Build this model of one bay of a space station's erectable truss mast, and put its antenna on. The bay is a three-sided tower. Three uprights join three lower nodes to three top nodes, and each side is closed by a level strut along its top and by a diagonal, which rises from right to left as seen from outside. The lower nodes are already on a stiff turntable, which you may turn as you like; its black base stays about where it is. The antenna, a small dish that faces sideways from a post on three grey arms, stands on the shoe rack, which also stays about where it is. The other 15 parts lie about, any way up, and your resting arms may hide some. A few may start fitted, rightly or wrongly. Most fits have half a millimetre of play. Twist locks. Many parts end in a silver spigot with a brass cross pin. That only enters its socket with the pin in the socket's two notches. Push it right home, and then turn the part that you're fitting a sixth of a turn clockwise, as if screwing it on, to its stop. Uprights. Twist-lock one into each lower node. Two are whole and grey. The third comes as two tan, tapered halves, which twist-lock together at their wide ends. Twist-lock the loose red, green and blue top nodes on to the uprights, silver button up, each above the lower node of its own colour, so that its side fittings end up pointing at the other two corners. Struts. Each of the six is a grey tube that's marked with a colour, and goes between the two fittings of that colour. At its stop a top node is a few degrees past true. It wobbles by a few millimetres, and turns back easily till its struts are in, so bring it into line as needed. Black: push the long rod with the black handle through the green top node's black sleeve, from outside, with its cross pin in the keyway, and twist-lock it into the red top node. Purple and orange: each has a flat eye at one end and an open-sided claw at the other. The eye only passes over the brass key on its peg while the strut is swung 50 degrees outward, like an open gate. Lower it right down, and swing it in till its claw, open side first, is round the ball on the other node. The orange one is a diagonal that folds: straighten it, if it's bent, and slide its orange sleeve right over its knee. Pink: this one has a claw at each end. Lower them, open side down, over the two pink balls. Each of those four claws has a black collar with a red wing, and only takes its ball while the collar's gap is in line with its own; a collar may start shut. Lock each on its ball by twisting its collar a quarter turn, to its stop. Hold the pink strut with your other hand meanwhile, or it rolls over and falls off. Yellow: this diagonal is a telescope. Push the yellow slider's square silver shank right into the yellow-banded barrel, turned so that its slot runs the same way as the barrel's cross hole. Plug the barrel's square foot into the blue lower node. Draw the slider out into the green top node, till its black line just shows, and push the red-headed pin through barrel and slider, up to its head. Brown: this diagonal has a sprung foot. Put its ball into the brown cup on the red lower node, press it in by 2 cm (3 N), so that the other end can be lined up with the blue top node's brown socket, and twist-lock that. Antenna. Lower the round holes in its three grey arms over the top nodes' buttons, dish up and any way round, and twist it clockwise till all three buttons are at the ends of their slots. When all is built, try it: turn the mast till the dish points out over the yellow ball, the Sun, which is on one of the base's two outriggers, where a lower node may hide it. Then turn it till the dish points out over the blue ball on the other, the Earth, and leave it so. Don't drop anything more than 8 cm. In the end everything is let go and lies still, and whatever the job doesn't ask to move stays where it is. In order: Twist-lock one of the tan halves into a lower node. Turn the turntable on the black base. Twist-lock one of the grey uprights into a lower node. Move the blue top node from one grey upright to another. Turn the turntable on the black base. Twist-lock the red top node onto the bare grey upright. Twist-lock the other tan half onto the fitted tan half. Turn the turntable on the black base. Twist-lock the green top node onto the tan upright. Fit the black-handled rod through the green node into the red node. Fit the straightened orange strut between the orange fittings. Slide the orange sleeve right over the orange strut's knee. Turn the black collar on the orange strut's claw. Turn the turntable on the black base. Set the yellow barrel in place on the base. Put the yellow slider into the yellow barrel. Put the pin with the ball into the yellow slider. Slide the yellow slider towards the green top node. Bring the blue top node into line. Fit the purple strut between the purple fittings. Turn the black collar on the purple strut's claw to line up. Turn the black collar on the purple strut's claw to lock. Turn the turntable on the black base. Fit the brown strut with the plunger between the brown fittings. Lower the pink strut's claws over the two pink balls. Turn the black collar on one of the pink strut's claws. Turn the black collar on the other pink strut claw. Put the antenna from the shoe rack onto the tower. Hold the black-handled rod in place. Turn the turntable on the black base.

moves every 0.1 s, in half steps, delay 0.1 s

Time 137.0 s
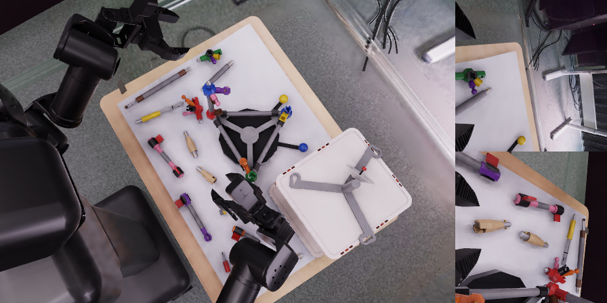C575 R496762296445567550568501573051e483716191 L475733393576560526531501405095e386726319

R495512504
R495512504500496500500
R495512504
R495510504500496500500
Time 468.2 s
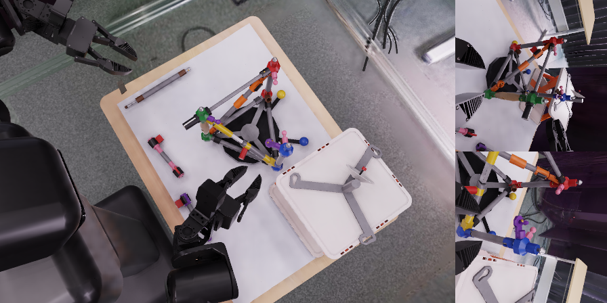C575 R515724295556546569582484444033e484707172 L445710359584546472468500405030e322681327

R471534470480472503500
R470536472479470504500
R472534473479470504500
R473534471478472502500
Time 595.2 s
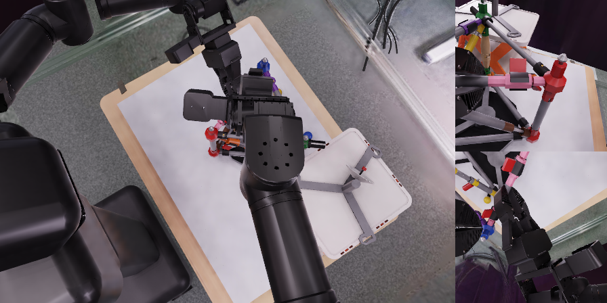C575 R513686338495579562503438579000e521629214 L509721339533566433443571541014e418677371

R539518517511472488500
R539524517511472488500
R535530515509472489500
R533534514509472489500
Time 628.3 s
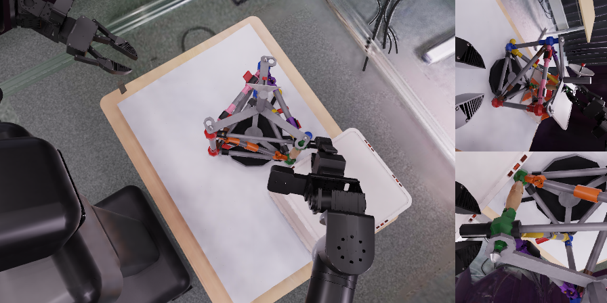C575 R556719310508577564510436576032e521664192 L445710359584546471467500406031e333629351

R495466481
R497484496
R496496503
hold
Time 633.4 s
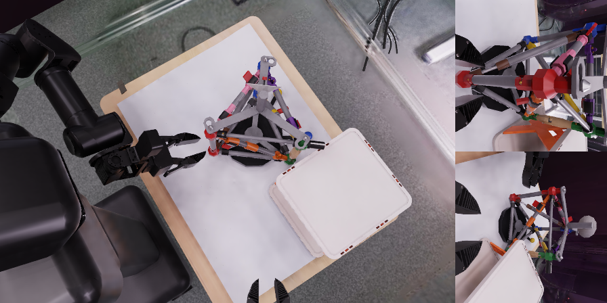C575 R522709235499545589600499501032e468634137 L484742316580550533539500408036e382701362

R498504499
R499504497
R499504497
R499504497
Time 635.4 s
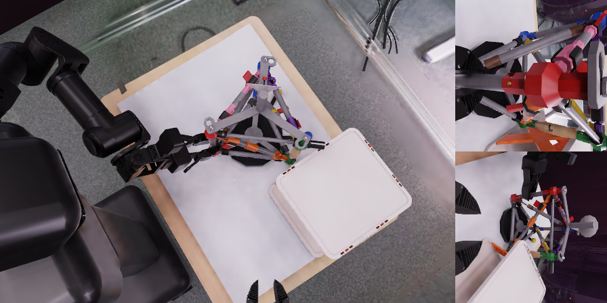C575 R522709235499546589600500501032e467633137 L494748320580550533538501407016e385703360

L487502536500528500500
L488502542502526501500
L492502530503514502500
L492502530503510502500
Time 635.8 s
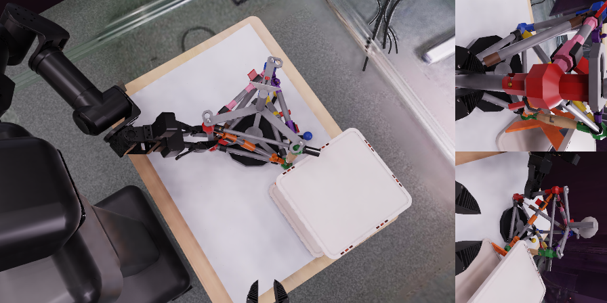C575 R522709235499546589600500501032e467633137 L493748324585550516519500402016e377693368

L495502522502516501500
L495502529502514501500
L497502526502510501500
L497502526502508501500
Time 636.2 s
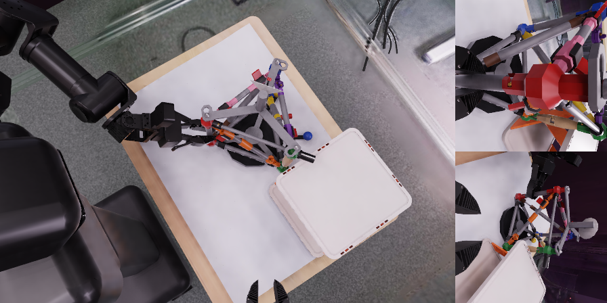C575 R522709235499546589600500501032e467633137 L492748327586550506507500400016e374687370

L497502526502508501500
L499502527502508501500
L499502527502508501500
L499502522
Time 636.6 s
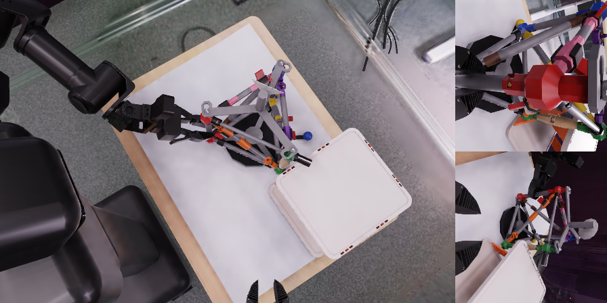C575 R522709235499546589600500501032e467633137 L492748329587550499499499400016e371684372

L499502518
L499502513
L499502513
L500502512
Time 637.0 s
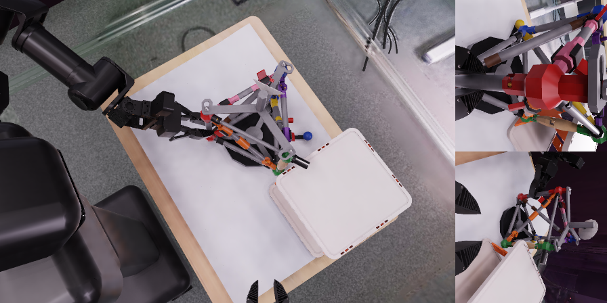C575 R522709235499546589600500501032e467633137 L492748331587550498498499400016e371682372

L501502507
L500502504
hold
hold
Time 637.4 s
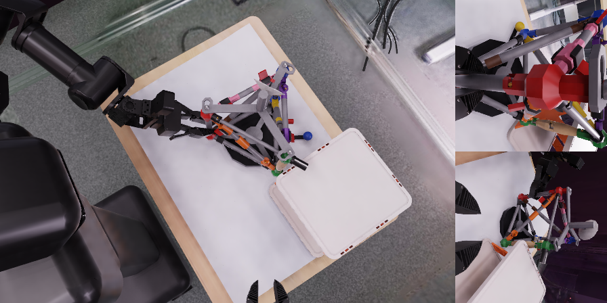C575 R522709235499546589600500501032e467633137 L492748332586550499499500400016e370682372

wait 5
L501500514500516500500
L501500530500530500500
L504498546503534499500
L509498546503532499500
L512498544503532499500
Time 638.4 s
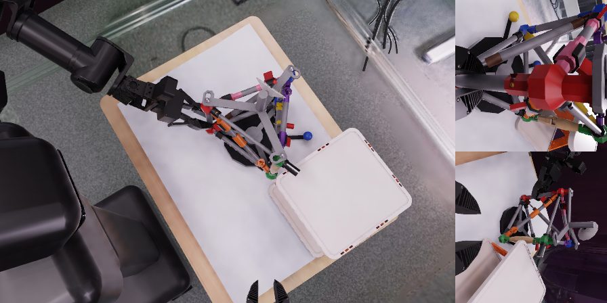C575 R522709235499546589600500501032e467633137 L492749336584550480477499403016e369677374

L513498542503534499500
L517498544501532498500
L521498541501532498500
L523498540503532499500
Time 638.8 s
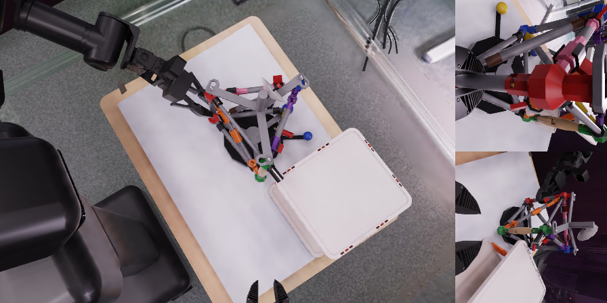C575 R522709235499546589600500501032e467633137 L494749344576550459453499412016e372676375

L525498537501534498500
L526498535501534498500
L529498534503532499500
L521498523503518499500
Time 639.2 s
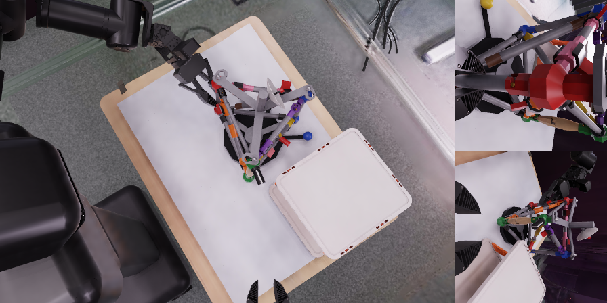C575 R522709235499546589600500501032e467633137 L498749350563550441432500427016e382680375

L520498518500514500500
L516498511500520500500
L521496512501518498500
L517496510501514498500
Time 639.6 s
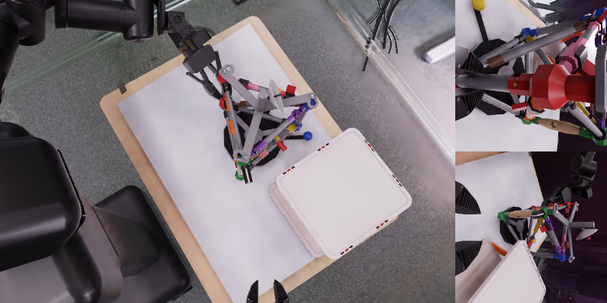C575 R522709235499546589600500501032e467633137 L501749354555551433423500436016e392683374

L515498506499512497500
L513496505498512499500
L511498501500508500500
L512496502501508498500
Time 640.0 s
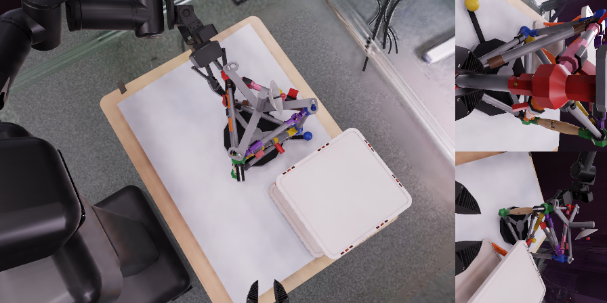C575 R522709235499546589600500501032e467633137 L503749356549550429418500443016e399685372

L511496501501512498500
L512496502501510498500
L509496500
L504496497
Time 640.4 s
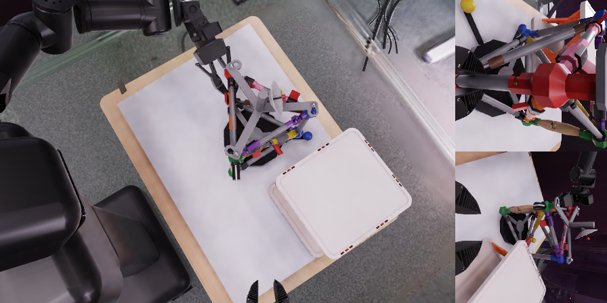C575 R522709235499546589600500501032e467633137 L504749357545550426415500448016e405686371

L503496495
L503496495
L503496495
L502496497
L502498497
L502498497
L502498497
L502498497
L502498497
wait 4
L501498498500500500511
L500500500500500500511
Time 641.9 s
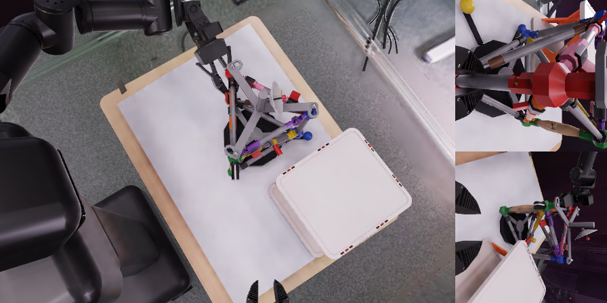C575 R522709235499546589600500501032e467633137 L505749357545550426414501448017e405686370

L496504503499500502519
L494510503501498503514
L482492524501498503510
L468476546
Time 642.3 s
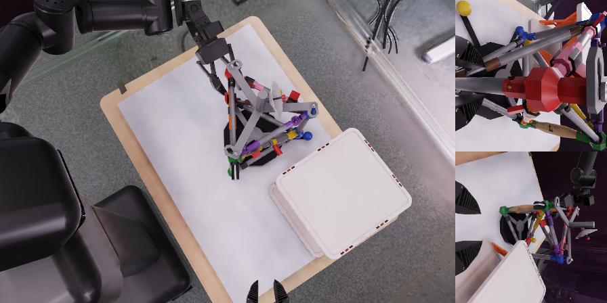C575 R522709235499546589600500501032e467633137 L505748357545550426415501448035e405686371

L463466562
L466464561
L480480537
L494496515
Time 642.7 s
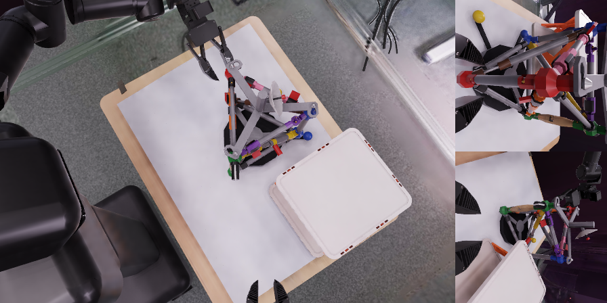C575 R522709235499546589600500501032e467633137 L499741367545550426415500448038e401683373

hold
hold
L497502501
L497502501
L497502501
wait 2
L463480493500486500500
L427458487498474499500
L411456483498476499500
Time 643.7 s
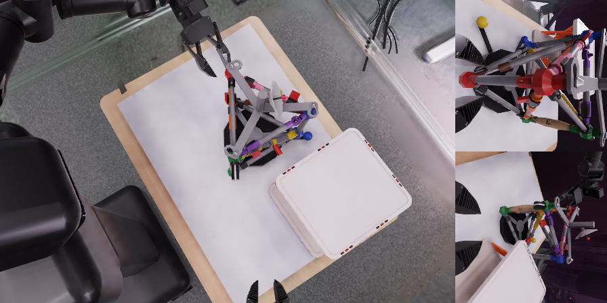C575 R522709235499546589600500501032e467633137 L495738368552550430419501441038e393679375

L429464472498482499500
L440468476498484499500
L439468482498482499500
L437470481497480501500
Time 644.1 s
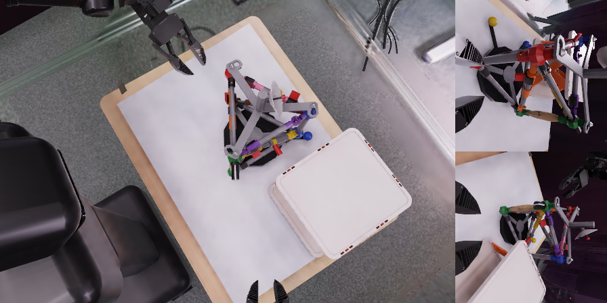C575 R522709235499546589600500501032e467633137 L481730366563549439430501429038e368667376

L439472482497482501500
L439470482498482499500
L438468484498480499500
L439470482499482502500
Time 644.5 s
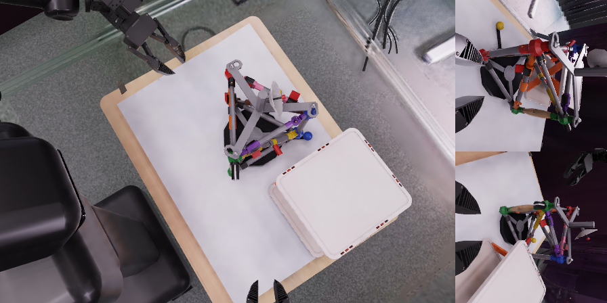C575 R522709235499546589600500501032e467633137 L468723363572548449442501419038e353654371

L439470482498482499500
L441468483498480499500
L443474487497482501500
L466482488498490499500
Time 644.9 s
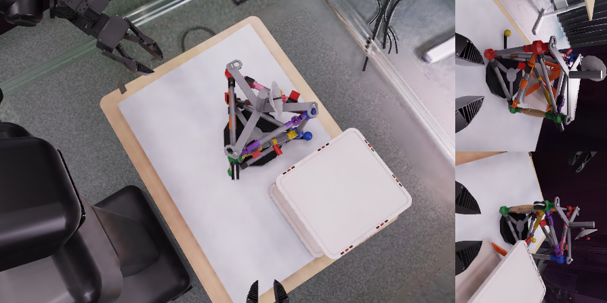C575 R522709235499546589600500501032e467633137 L456716361578547460454501411038e342641364

L473486492498490499500
L473484492498490499500
L472486493500490500500
L477490492500492500500
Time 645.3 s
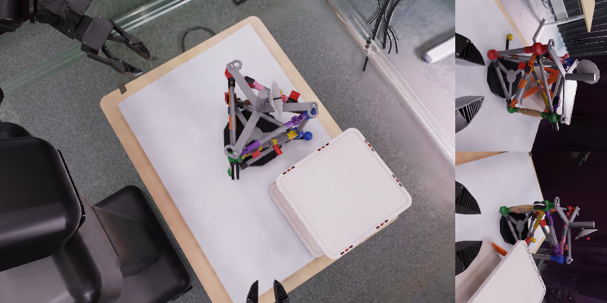C575 R522709235499546589600500501032e467633137 L450713360582546465461501408038e337634358

L481492494
L486494497500496500500
L489494496
L490494494498496499500
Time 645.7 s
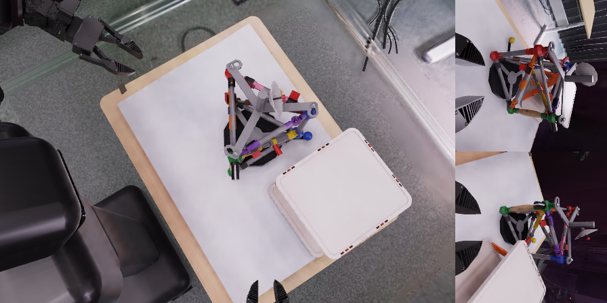C575 R522709235499546589600500501032e467633137 L447711359583546469464501407038e335630354

L489494496e488496484
L489494496500496500500
L494494499
L497498498
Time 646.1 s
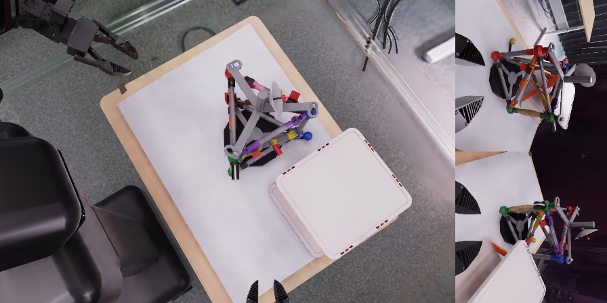C575 R522709235499546589600500501032e467633137 L445710359584546470467500406038e333629351

hold
hold
hold
hold
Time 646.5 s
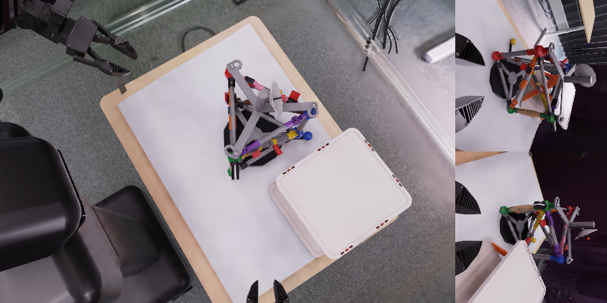C575 R522709235499546589600500501032e467633137 L444710359584546471467500406038e333629351

hold
hold
hold
hold
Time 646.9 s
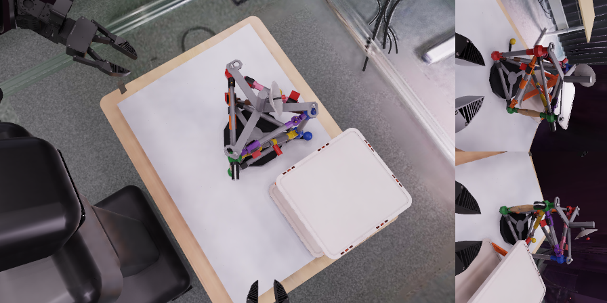C575 R522709235499546589600500501032e467633137 L444710358584546471467500406038e333629351

hold
hold
hold
hold
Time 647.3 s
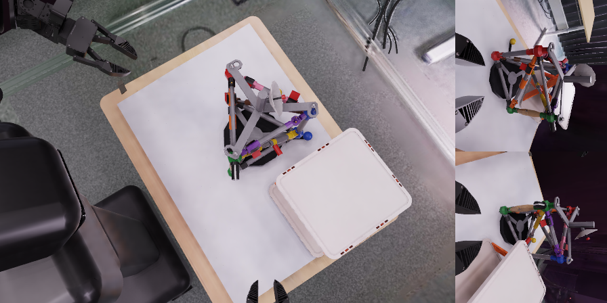C575 R522709235499546589600500501032e467633137 L444710359584546471467501406038e333629351

hold
hold
hold
hold
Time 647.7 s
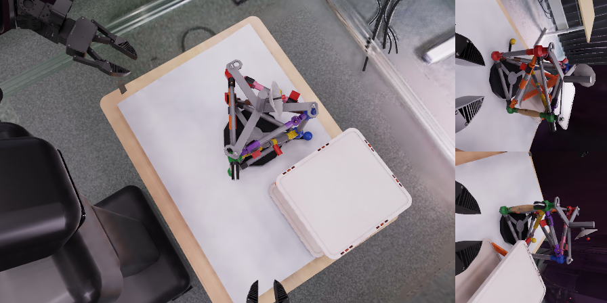C575 R522709235499546589600500501032e467633137 L444710359584546471467501406038e333629351

done
